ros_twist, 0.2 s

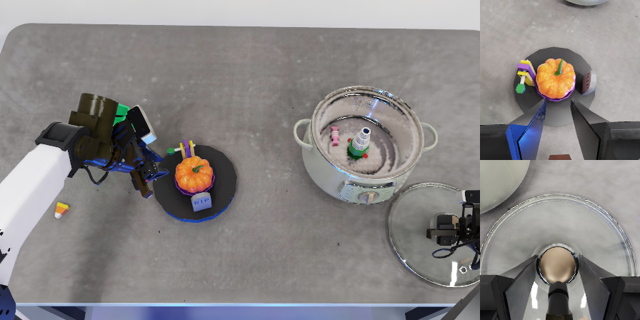R 276 -469 56, 55 0 -83, -1 -100 -1, 46. L 362 127 151, 24 -55 -80, -90 -43 3, 29. Camera -39 -15 904, 48 -2 -88, -1 -100 1

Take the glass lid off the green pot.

right_twist: {linear: {x: -0.002, y: 0.001, z: 0.000}, angular: {x: -0.01, y: 0.00, z: -0.02}}
right_gripper: {position: 0.066}
left_twist: {linear: {x: 0.051, y: -0.064, z: 0.010}, angular: {x: 0.38, y: 0.02, z: -0.61}}
left_gripper: {position: 0.028}
